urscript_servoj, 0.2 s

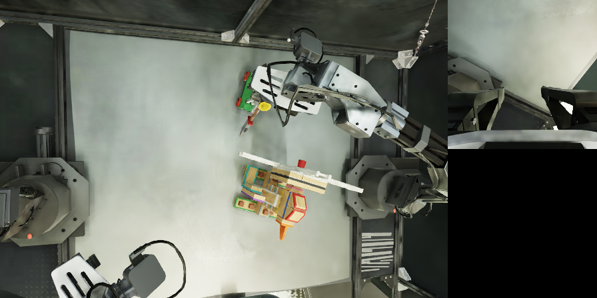R joints -29 27 -22 -4 86 82, 239 -41 149, 4 -2 -100, 31 95 0, 53. L joints -32 -30 35 -1 85 -60, -110 303 198, -5 -2 -100, -85 -52 5, 50. Camera 144 198 711, -3 -24 -97, 1 -97 24
servoj([-0.5023, 0.4725, -0.3911, -0.0637, 1.4950, 1.4254]) # right
rq_move(8) # right
servoj([-0.5609, -0.5283, 0.6094, -0.0113, 1.4794, -1.0550]) # left
rq_move(22) # left

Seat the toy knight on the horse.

servoj([-0.5082, 0.4804, -0.3727, -0.0635, 1.4757, 1.4247]) # right
rq_move(5) # right
rq_move(20) # left
